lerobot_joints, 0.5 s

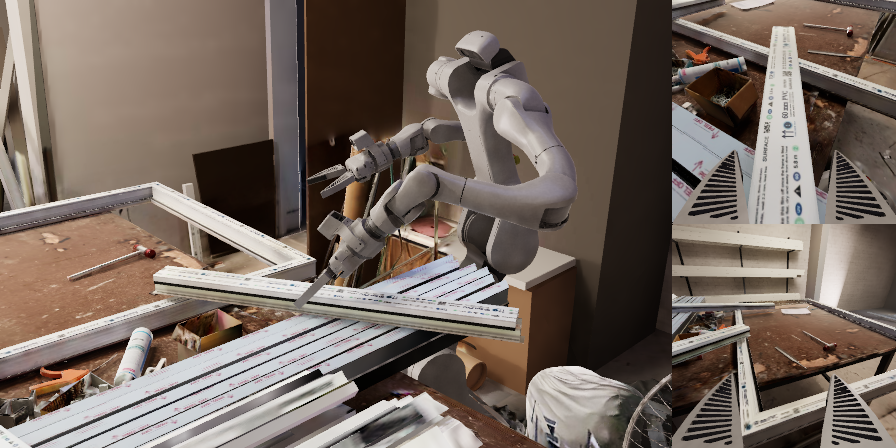R joints -142 5 9 -166 4 -25 7, 359 -263 252, 93 0 -36, 0 -100 1, 119. L joints 62 64 13 -124 -62 59 -5, 527 182 137, 51 -41 -75, -63 -78 0, 119. Camera 997 1693 887, -31 -89 -34, -94 34 0
{"right_j1.pos": -142.4, "right_j2.pos": 4.6, "right_j3.pos": 8.8, "right_j4.pos": -166.5, "right_j5.pos": 3.8, "right_j6.pos": -25.0, "right_j7.pos": 7.0, "right_grip.pos": 99, "left_j1.pos": 62.2, "left_j2.pos": 64.2, "left_j3.pos": 13.5, "left_j4.pos": -124.1, "left_j5.pos": -62.5, "left_j6.pos": 59.2, "left_j7.pos": -4.6, "left_grip.pos": 99}

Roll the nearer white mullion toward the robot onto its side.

{"right_j1.pos": -142.4, "right_j2.pos": 4.6, "right_j3.pos": 8.8, "right_j4.pos": -166.5, "right_j5.pos": 3.8, "right_j6.pos": -25.0, "right_j7.pos": 7.0, "right_grip.pos": 99, "left_j1.pos": 61.0, "left_j2.pos": 64.2, "left_j3.pos": 15.3, "left_j4.pos": -123.4, "left_j5.pos": -62.5, "left_j6.pos": 58.2, "left_j7.pos": -4.1, "left_grip.pos": 99}
